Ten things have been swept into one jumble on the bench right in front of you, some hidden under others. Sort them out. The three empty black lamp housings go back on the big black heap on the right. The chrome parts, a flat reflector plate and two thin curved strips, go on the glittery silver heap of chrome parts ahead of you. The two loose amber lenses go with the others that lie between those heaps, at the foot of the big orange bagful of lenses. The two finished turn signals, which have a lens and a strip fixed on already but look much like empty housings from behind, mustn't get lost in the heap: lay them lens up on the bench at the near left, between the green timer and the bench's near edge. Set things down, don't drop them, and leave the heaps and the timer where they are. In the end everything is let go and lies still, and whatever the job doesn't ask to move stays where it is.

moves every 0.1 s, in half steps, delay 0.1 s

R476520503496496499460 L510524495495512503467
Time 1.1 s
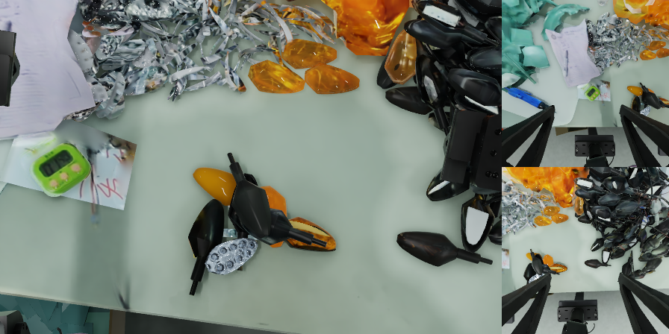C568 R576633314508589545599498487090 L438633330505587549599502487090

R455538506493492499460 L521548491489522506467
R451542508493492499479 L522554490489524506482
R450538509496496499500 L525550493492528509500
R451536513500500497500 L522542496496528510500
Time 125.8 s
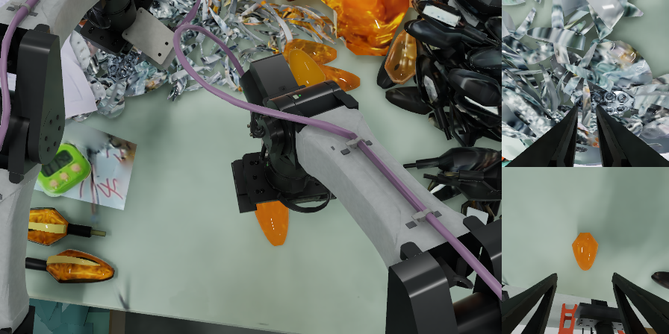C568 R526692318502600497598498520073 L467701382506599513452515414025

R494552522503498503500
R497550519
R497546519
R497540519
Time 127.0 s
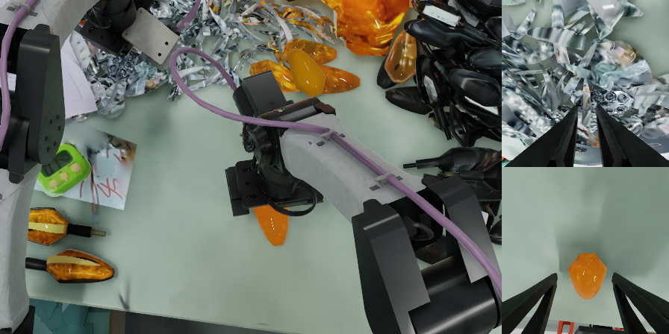C568 R525705320501600499598499521073 L467701382506599513452515414025

R502514507
R502512507
R503512505
R503512505
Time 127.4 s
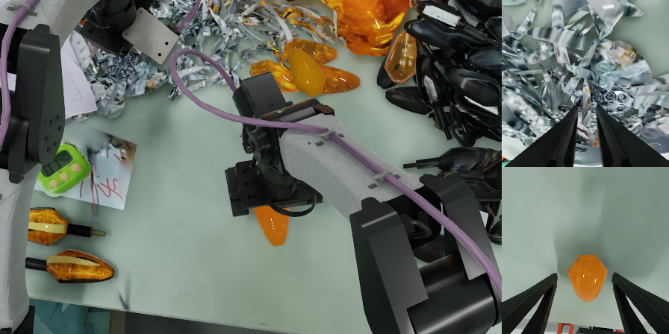C568 R525705320501600499598499521073 L467701382506599513452515414025

R503510505
R502506504
hold
hold
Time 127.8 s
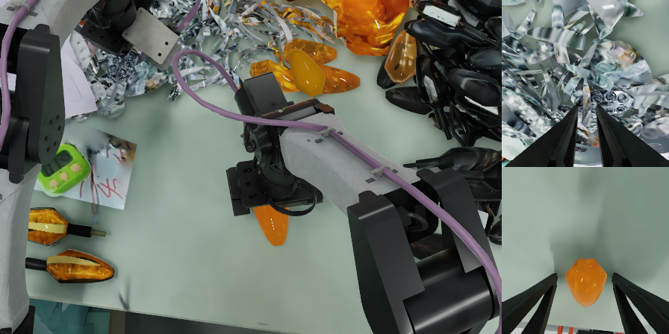C568 R525706321501600498598499521073 L467701382506599513452515414025

hold
R500500500500498500475
R500500500500500500475
R502500501500500500485
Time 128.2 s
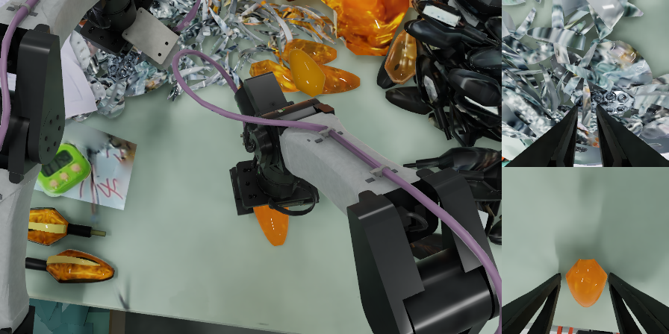C568 R525706321501600498598499521054 L467701382506599513452515414025

R502500501501500498494
R500500500500500500494
R500500500500500500494
R500500500500500500504
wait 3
R500472503500500500490 L500470497
R502444504 L500442494
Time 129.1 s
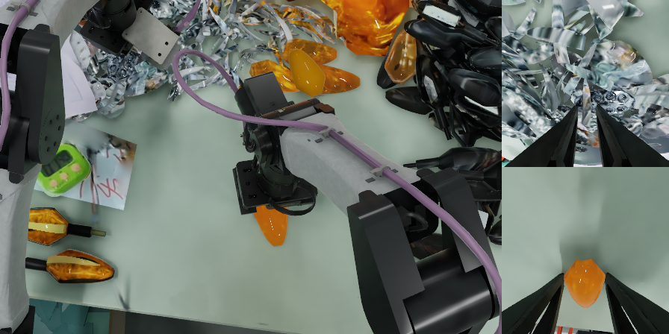C568 R525706321501600498598499521054 L467700381506599513452514414025

R502414515500502500490 L498408487
R503392527503504500490 L494386476
R509402548 L492380464
R517424560500504500490 L491380458
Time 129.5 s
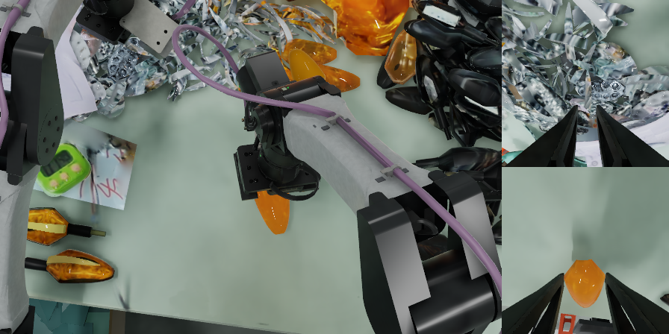C568 R525695326501600499598500520054 L467689381506599513452514414025

R519456545 L493408465
R520488550493504496490 L494444473
R519504548490502496490 L497474482
R517504568493502496490 L498486487
